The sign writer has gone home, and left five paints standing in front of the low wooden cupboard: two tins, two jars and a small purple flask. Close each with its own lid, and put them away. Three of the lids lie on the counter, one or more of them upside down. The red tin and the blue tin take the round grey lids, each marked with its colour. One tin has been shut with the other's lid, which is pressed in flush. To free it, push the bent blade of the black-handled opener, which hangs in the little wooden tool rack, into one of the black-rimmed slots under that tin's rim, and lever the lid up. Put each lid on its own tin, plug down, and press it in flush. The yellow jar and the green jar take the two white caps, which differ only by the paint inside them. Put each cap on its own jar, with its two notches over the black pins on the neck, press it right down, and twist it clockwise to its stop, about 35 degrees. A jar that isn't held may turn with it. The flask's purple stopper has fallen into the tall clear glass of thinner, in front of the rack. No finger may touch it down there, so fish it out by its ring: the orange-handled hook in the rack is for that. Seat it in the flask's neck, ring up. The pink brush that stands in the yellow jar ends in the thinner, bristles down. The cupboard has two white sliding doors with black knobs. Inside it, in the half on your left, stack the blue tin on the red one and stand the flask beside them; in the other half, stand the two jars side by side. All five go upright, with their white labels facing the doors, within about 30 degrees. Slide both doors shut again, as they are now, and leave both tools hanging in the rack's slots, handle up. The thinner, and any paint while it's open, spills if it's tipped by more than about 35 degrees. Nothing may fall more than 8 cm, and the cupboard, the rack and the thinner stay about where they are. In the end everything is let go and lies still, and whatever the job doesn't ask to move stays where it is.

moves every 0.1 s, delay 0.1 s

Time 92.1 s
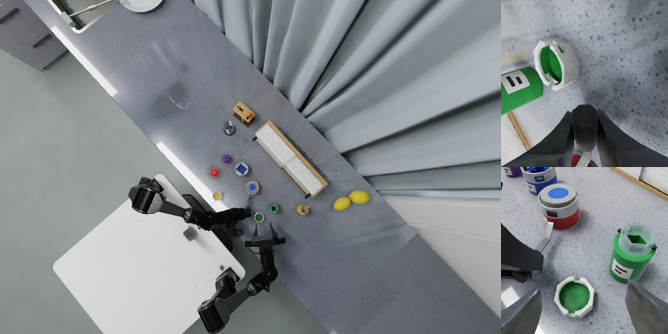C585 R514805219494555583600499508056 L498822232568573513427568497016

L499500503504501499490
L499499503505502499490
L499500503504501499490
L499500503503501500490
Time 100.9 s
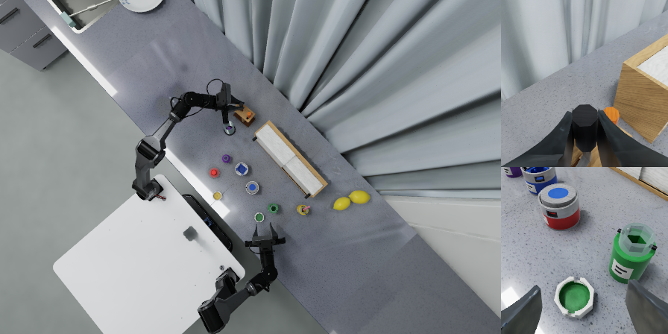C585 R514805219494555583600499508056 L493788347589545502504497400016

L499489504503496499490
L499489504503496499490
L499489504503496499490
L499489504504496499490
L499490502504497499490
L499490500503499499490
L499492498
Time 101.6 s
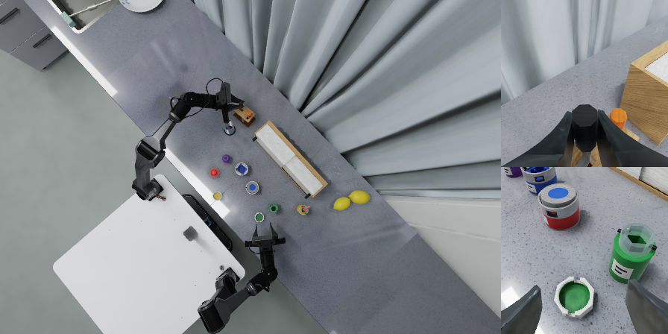C585 R514805219494555583600499508056 L493788348589545506507499400016

L499496498
L500498499
hold
L500505498
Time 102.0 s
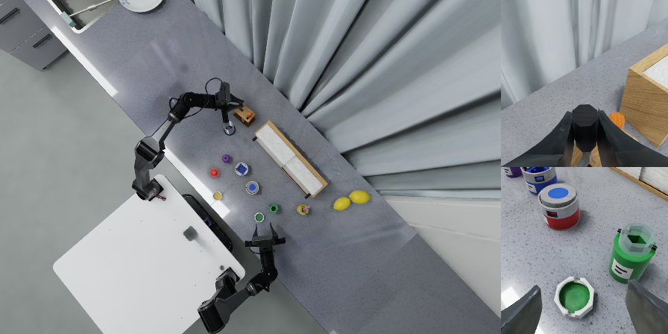C585 R514805219494555583600499508056 L493786348589544506507500400016

L500509497500501498490
L500518498
L501523500
L501518501
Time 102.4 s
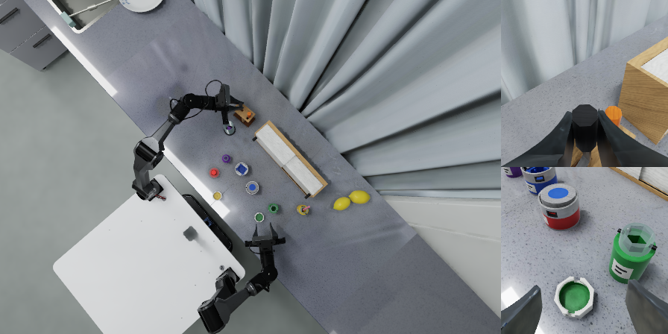C585 R514805219494555583600499508056 L492788347590543506507500400016

L499524504499500501490
L498529506497499503490
L497528506497500502490
L498524505497500501490
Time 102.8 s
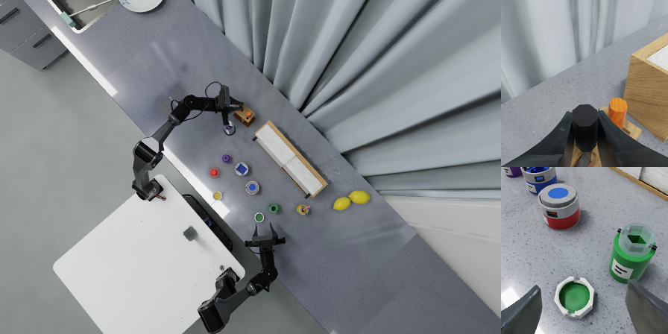C585 R514805219494555583600499508056 L492793348590543508508502400016

L498520504
L498518504
L497517504
L498517503
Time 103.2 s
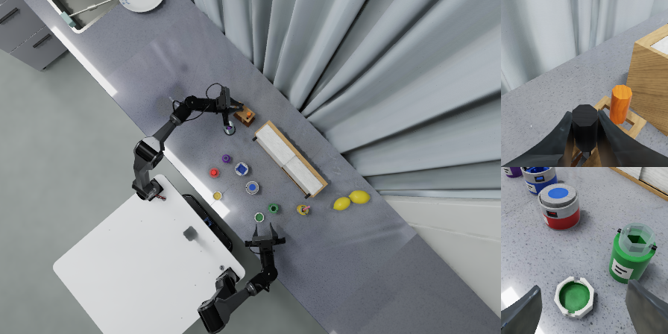C585 R514805219494555583600499508056 L492797348590543508508501400016

L498517503498501501490
L498514502
L498511502
L498509501
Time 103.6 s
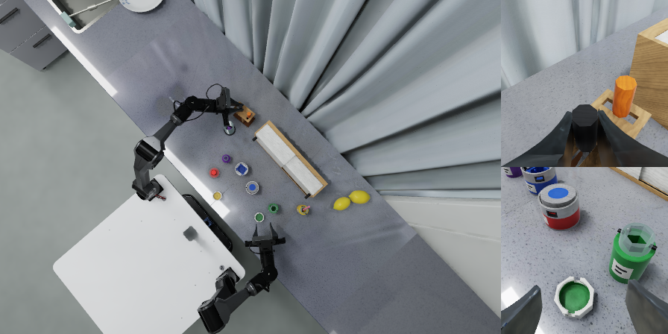C585 R514805219494555583600499508056 L492799348590543508508502400016

L498509501
L498509501
L498509501
L499507500
L499505500
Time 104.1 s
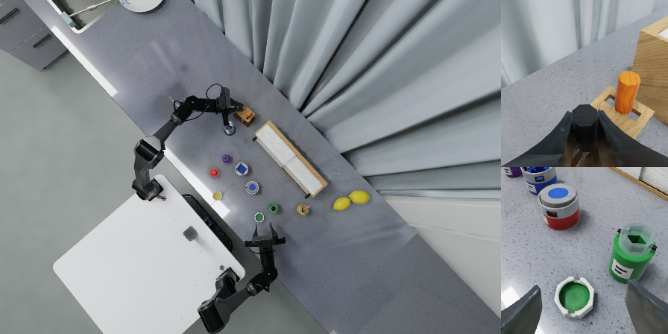C585 R514805219494555583600499508056 L491800349590544508508501400016

L499503500
L500501499
hold
hold
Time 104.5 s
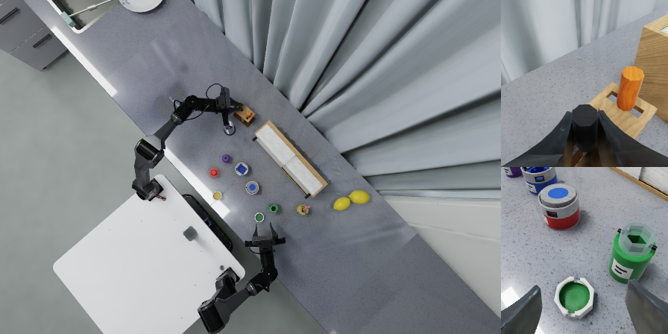C585 R514805219494555583600499508056 L491801350590544507508500400016

L500500499499500500527
L500500499499500500527
L500500499499500500520
hold
hold
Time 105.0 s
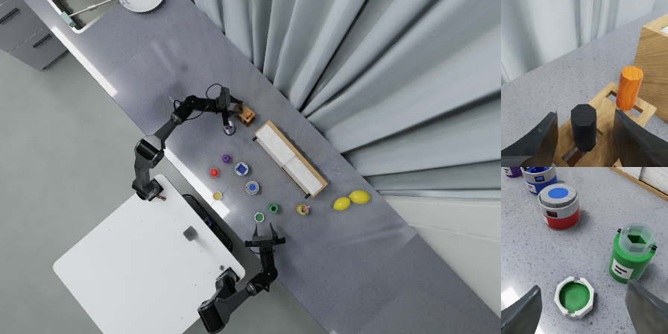C585 R514805219494555583600499508056 L491801349590544507508500400041

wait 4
L491481495502502500500
L481461490504504500500
L488448479505506502500
L500440470505506505500
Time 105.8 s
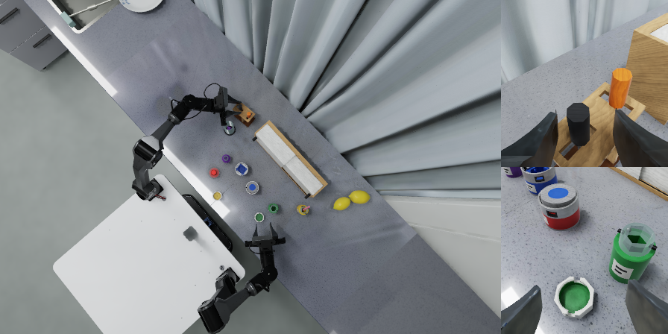C585 R514805219494555583600499508056 L488797348589544505505500400041

L506459471501501510500
L507482472497497514500
L504503481495491516500
L501513489494487516500
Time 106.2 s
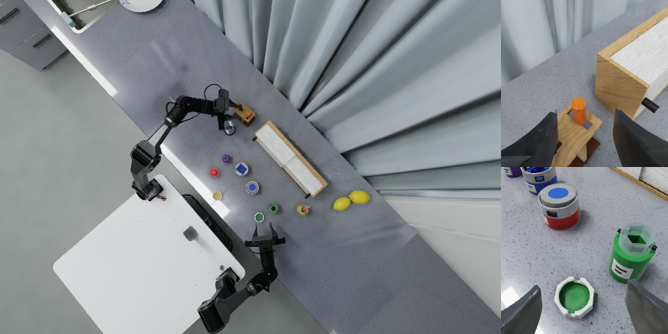C585 R514805219494555583600499508056 L489786338583555500502498400041

L499513495496484515500
L498509498498482514500
L497504502500480512500
L497500505502479511500
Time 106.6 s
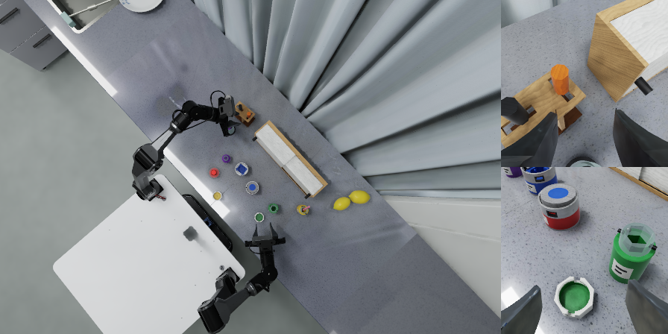C585 R514805219494555583600499508056 L488794333569572505519489402041

L499493511506477506500
L501486516509476503500
L504480519512475499500
L505475521514475496500
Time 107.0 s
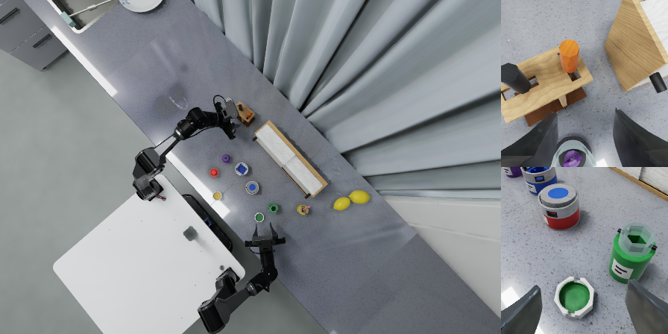C585 R514805219494555583600499508056 L486796332556581518542491410041

L507468522516476493500
L508462522518477491500
L510457521519479488500
L510453520521480486500
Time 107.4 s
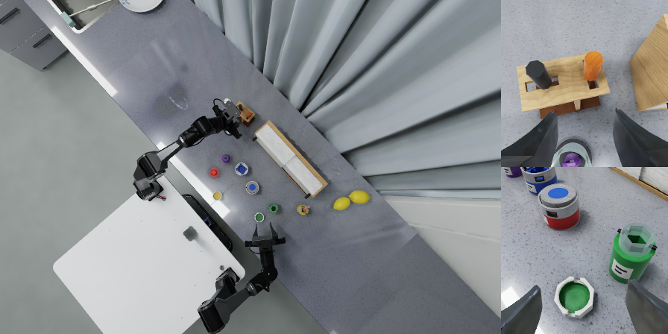C585 R514805219494555583600499508056 L487793334548579537565496424041

L514460515522483485500
L517467510522486484500
L517484506519494488500
L515494504516500493500
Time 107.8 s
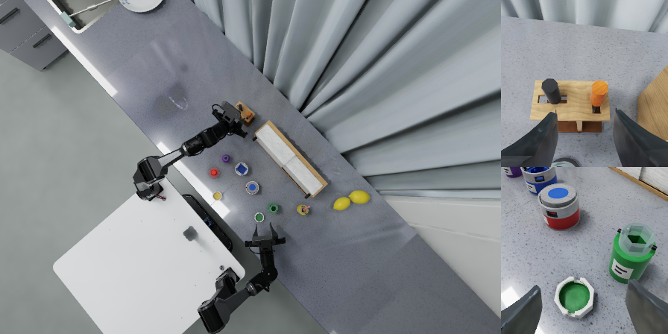C585 R514805219494555583600499508056 L490789335546569555579495439041

L513496504514505496500
L512493504514506497500
L511489504514506497500
L511487504514506497500
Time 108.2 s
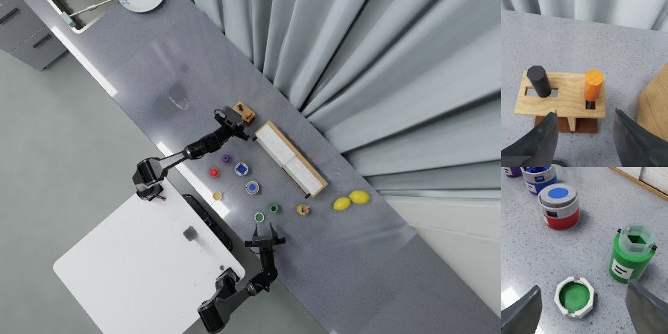C585 R514805219494555583600499508056 L491795334547568557580495440041

L511485504514506497500
L511485504514506497500
L511485504513507498500
L511485504513507498500
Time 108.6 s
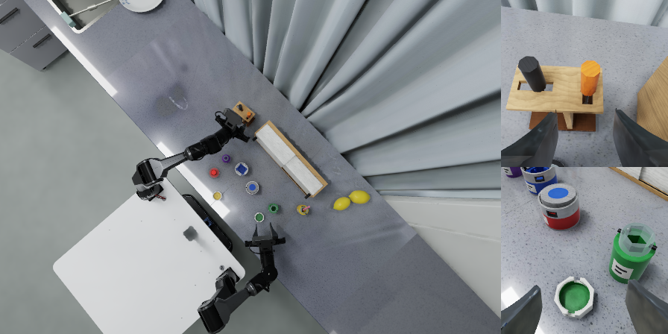C585 R514805219494555583600499508056 L491798333547567557580495440041

L511484505513507498500
L510483505513506497500
L510480505513506498500
L510479506513506498500
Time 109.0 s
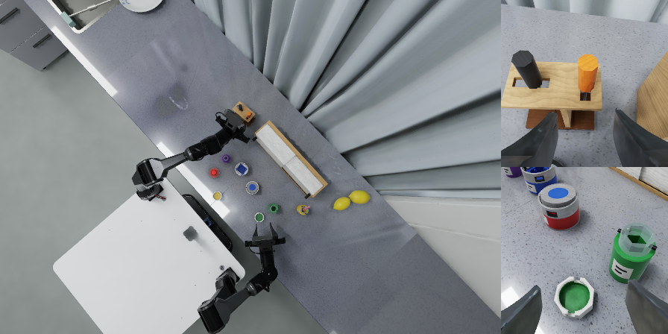C585 R514805219494555583600499508056 L492800332548567557579495439041

L510478506513506498500
L510478506513506498500
L508480505512505498500
L506483505510504499500
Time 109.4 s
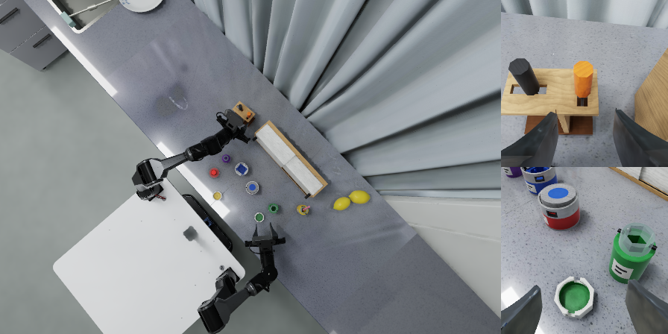C585 R514805219494555583600499508056 L493798333550564558578496437041

L503488505507502499500
L501494504504501500500
L500497502
L499498501
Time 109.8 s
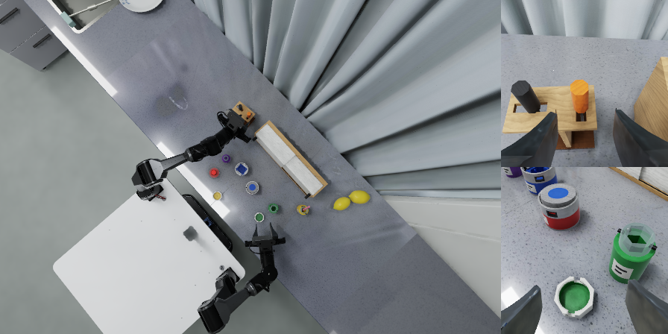C585 R514805219494555583600499508056 L494795334552560561576500435041

hold
hold
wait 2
L506508512
L513516523499499500500
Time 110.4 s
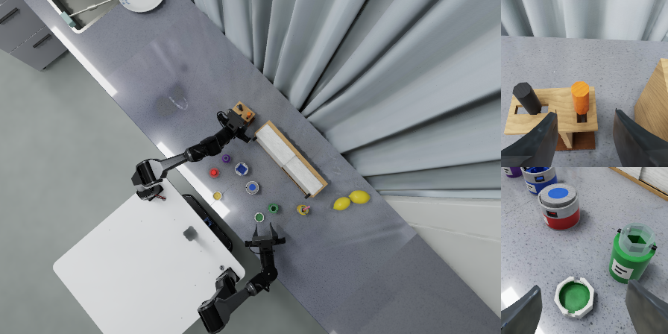C585 R514805219494555583600499508056 L494794334553559561576500435041

L515520525
L513525523
L512523518
L509513509
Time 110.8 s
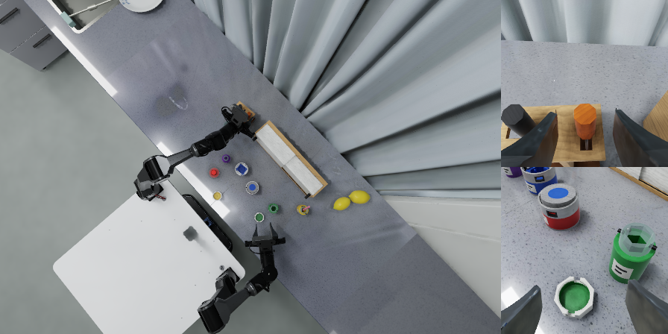C585 R514805219494555583600499508056 L499799341552559561576500435041

L504506503500500500500
L501502500
hold
hold
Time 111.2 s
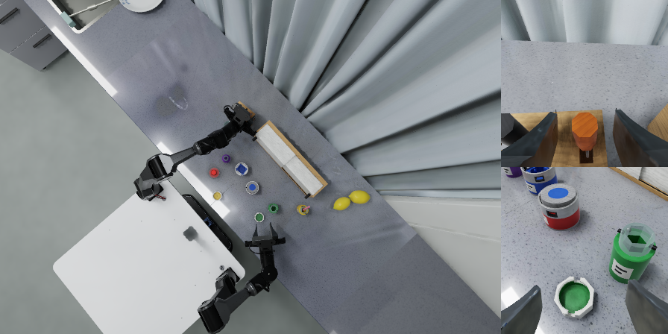C585 R514805219494555583600499508056 L500801342552559562576501435041

L500502500
L500502500
L500502500
L500502500
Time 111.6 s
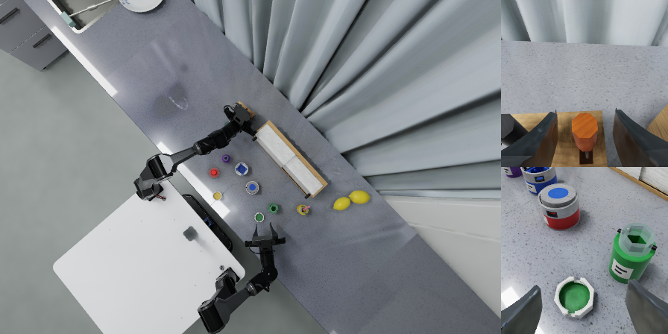C585 R514805219494555583600499508056 L500801342552559562576501435041

L500502500
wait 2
L500502500499500500460
L500502500499500500460
L500501500500500500475
L500501499500500500486
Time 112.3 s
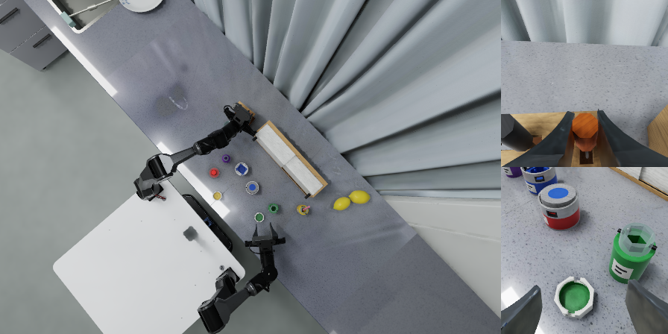C585 R514805219494555583600499508056 L500801342552559562576501435015

L500502499499500500486
L500501500500500500486
L497487495
L495474490
L494458492499500501490
L496443494
L493438489
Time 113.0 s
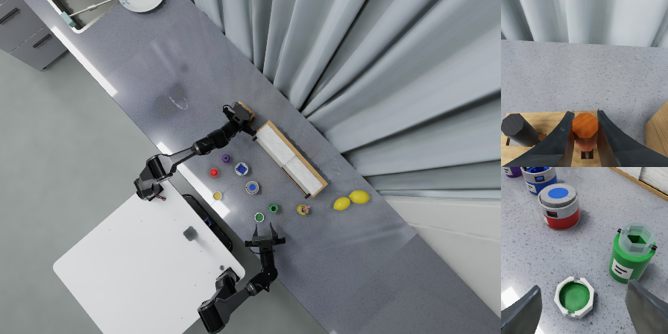C585 R514805219494555583600499508056 L499795341551560561577500436015

L488446483
L482470473499502503490
L477484465498503502490
L479491467499503501490
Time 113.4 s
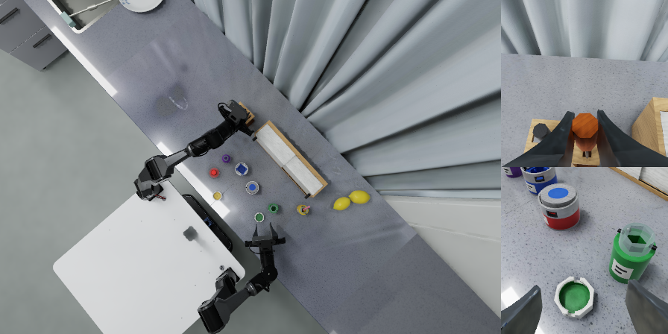C585 R514805219494555583600499508056 L496781336551561560576501435015

L478497468498502502490
L478499468498502502490
L477501468498502503490
L476501467498502503490
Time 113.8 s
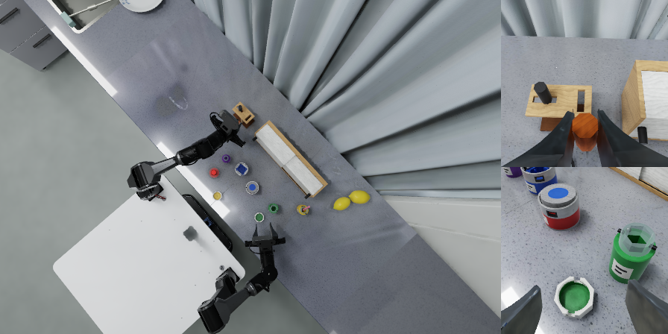C585 R514805219494555583600499508056 L488780325551565556574500433016

L477502468498501503490
L478503471498501504490
L484504480499501504490
L488505484500501504490
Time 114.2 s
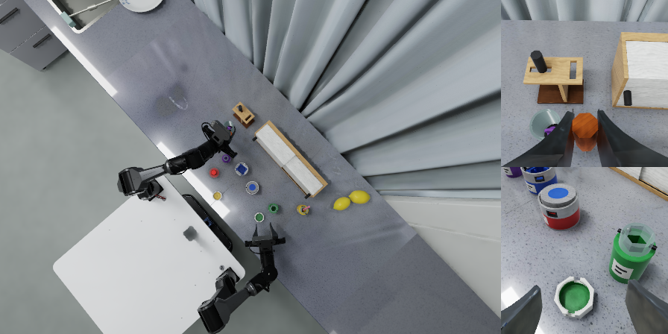C585 R514805219494555583600499508056 L480779314552567553572499431016

L491506486500501503490
L492507486499501503490
L493507488499501503490
L494507491499500504490
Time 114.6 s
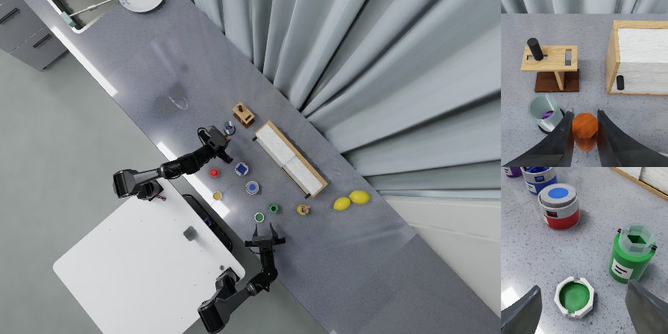C585 R514805219494555583600499508056 L477778309553568552571499429016

L495508492499500504490
L496509493500500504490
L496509493500500503490
L496509493500500503490
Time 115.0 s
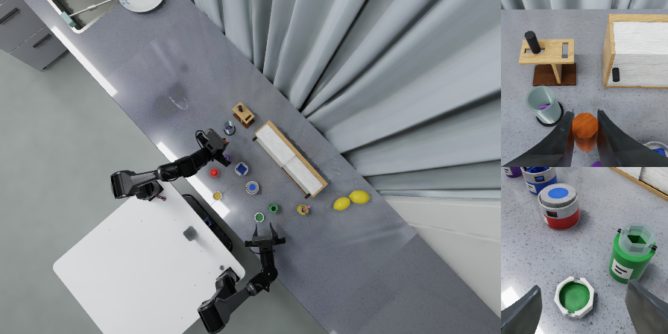C585 R514805219494555583600499508056 L475778305553568550570498429016

L498508496500500503490
L499507499500500504490
L500507501500500504490
L501508501501500504490
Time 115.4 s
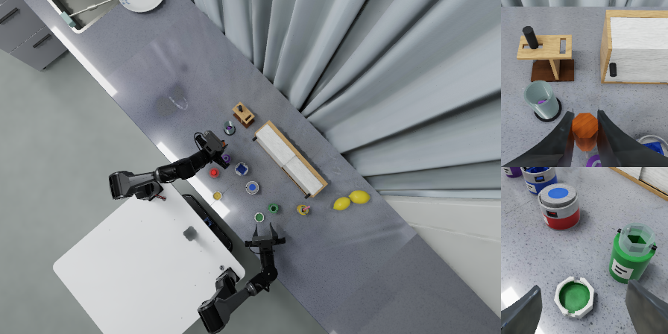C585 R514805219494555583600499508056 L474778304553569550570498429016

L501507501500500503490
L501507501500500503490
L501507501501500503490
L502506501
L502505501
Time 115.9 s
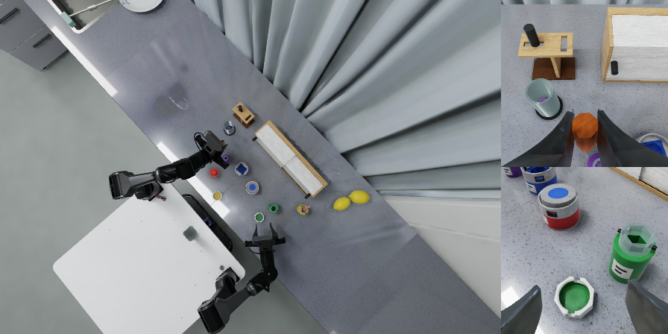C585 R514805219494555583600499508056 L474779304552569550570498429016

L501504501
L501502501
hold
hold
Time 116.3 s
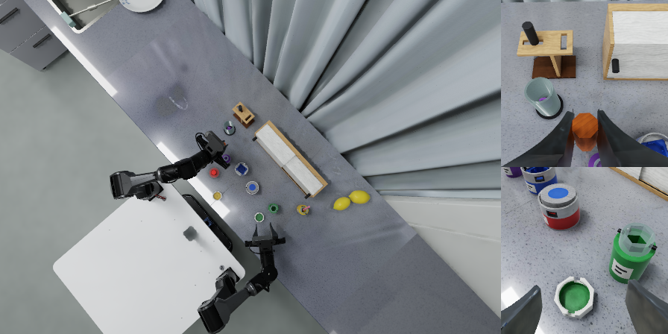C585 R514805219494555583600499508056 L474780304551570550570500429016

hold
hold
L501499515501501498490
L503500530503503496490
L504500541504505495490
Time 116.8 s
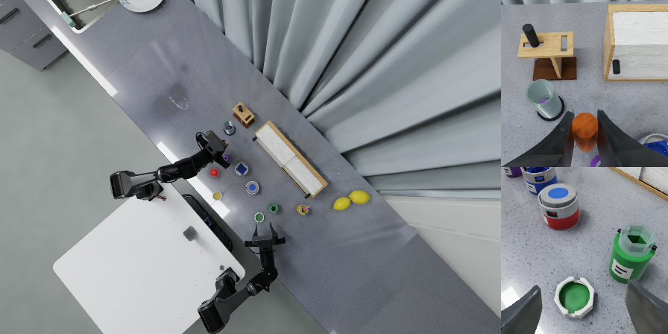C585 R514805219494555583600499508056 L475779306552569551569501428016

L504501534502504495490
L504500533502505494490
L504497536503505493490
L504495540504505492490
